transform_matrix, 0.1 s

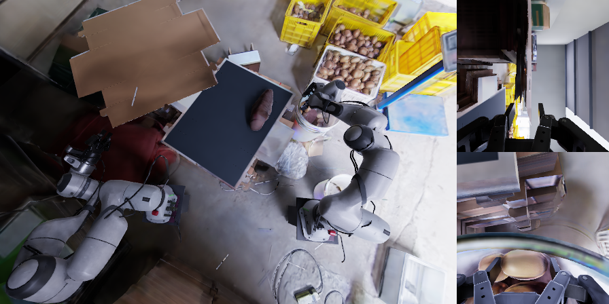R 772 -444 259, 17 25 -95, 82 -57 0, 75. L 299 724 623, 94 -35 3, -3 0 100, 40. Camera 24 10 1466, 26 6 -96, 10 -99 -4
right matrix: 0.550 0.818 0.168 0.772 0.781 -0.575 0.246 -0.444 0.297 -0.004 -0.955 0.259; gripper: 0.075
left matrix: 0.353 -0.029 0.935 0.299 0.936 -0.002 -0.353 0.724 0.013 1.000 0.026 0.623; gripper: 0.040

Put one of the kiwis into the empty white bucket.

right matrix: 0.545 0.820 0.174 0.772 0.780 -0.572 0.253 -0.442 0.307 -0.002 -0.952 0.259
left matrix: 0.354 -0.028 0.935 0.299 0.935 -0.003 -0.354 0.724 0.013 1.000 0.025 0.623
